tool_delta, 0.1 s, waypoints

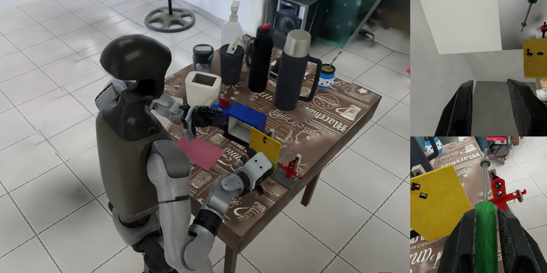R 175 739 616, 75 25 61, 55 28 -79, 16. L 52 697 759, 83 -29 -48, 33 94 0, 29. Camera 864, 0 71 70, 100 0 0

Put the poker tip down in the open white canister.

R510474509502501509484 L491497505509494491501
